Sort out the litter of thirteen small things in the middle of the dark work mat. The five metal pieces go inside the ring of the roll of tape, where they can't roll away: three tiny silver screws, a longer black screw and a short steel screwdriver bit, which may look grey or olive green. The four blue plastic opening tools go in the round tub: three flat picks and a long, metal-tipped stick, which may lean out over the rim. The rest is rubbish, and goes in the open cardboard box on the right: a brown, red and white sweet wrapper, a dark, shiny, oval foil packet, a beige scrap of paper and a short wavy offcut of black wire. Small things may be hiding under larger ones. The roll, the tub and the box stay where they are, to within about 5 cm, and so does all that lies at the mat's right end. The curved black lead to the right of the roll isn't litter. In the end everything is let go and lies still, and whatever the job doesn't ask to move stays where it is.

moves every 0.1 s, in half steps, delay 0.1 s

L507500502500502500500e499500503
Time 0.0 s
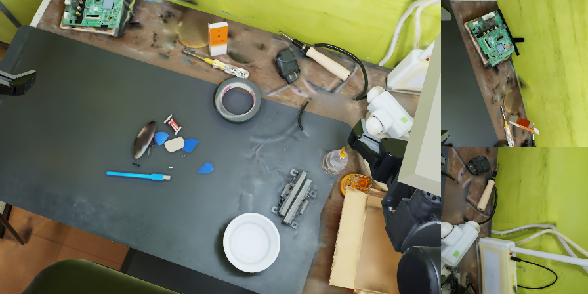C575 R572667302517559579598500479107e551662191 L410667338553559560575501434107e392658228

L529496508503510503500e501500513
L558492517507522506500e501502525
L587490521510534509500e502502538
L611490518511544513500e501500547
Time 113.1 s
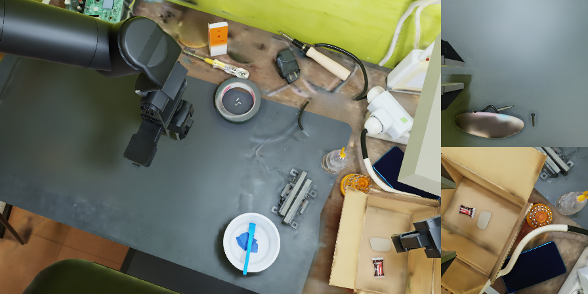C575 R582679256500600500596500528069e606596195 L468713317501600498409501542019e413600306

L433502527504506500500e471480496
L469502509e489492498
L490502502
L496502500
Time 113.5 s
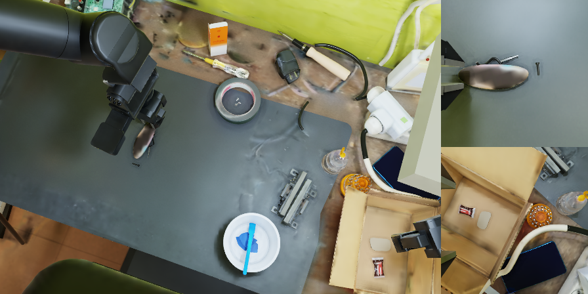C575 R582679256500600500596500528069e606596195 L460714321501600500410501544019e409596306

L496500500
L496500500
L496502500
L497502499
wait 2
L499510498500500500521
L499518496500500500521
L500526496500500500515
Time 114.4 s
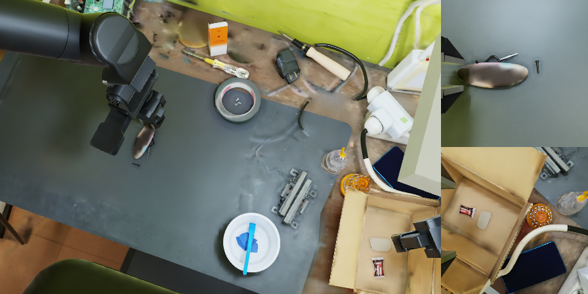C575 R582679256500600500596500528069e606596195 L459715321500600500410500544030e409597306

L501528497
L502520499
L500512500
L502510499
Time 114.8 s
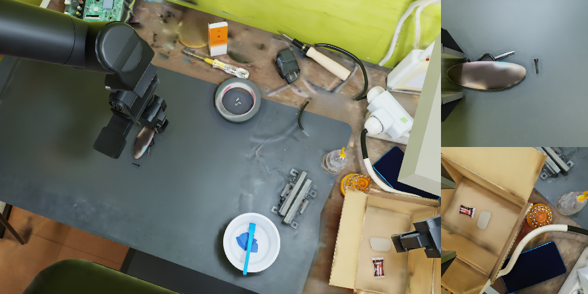C575 R582679256500600500596500528069e606596195 L459719321500600500410500544039e411599306

L502508499500500500460
L502504499500500500460
L502502499500500500472
L502502499500500500478
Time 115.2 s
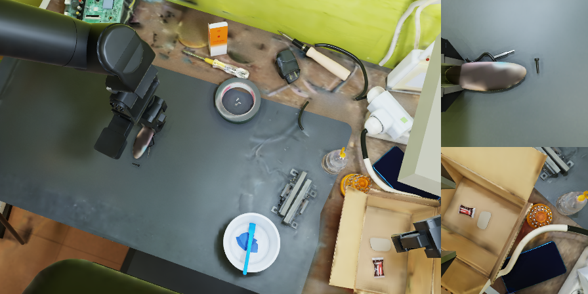C575 R582679256500600500596500528069e606596195 L459720321500600500410500544022e411600306

L502502499500500500479
L502502499500500500479
L500490500
L500478500
L502468499
L503466501
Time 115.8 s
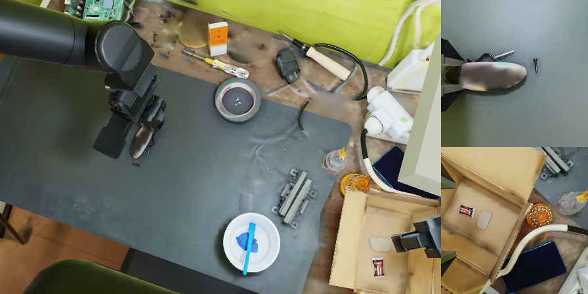C575 R582679256500600500596500528069e606596195 L459718320500600500410500544022e410598306

L503466503
L503466503
L505466502
L505478502
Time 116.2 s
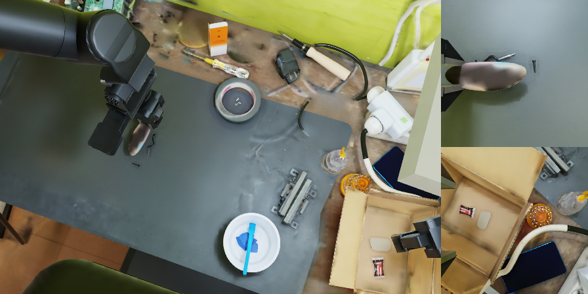C575 R582679256500600500596500528069e606596195 L459711320500600500410500544022e408595306

L505490502
hold
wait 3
L538504477500506500490e524510506
L619518412501522502490e573538513
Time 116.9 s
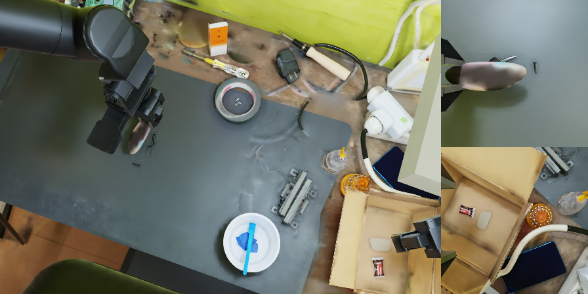C575 R582679256500600500596500528069e606596195 L460710320500600501410499544022e409595306

L680522342497532499490e613562511
L655514339494528496490e597558502
L571506415495514498490e546530497
L515504477
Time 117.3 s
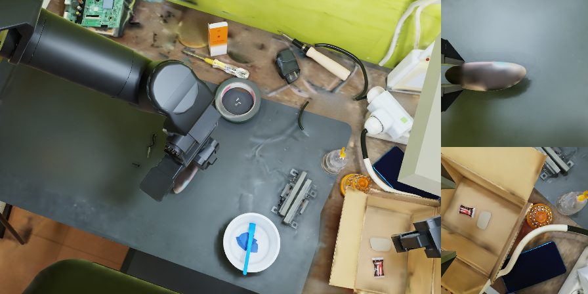C575 R582679256500600500596500528069e606596195 L487712297500600500419500559022e424603307

L500502500
hold
hold
L502512499
L502524499
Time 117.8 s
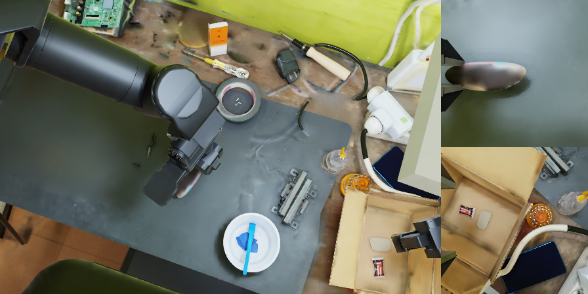C575 R582679256500600500596500528069e606596195 L488713296500600500419500559022e426604307

L499524498
L497524497
L499522498
L499522498
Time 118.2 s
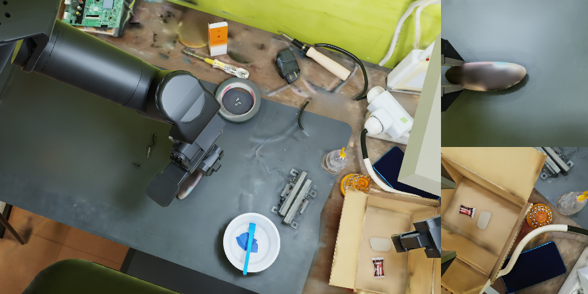C575 R582679256500600500596500528069e606596195 L488717296500600500419500559022e427606307

L498516501
L497508499500500500514
L499502498500500500514
L499488498500500500512
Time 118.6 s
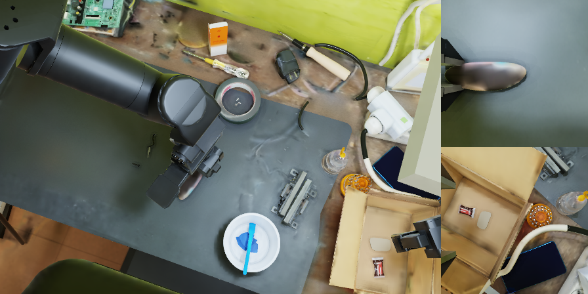C575 R582679256500600500596500528069e606596195 L488719296500600500419500559030e427607306

L497476499
L501468504
L503468503
L501468502
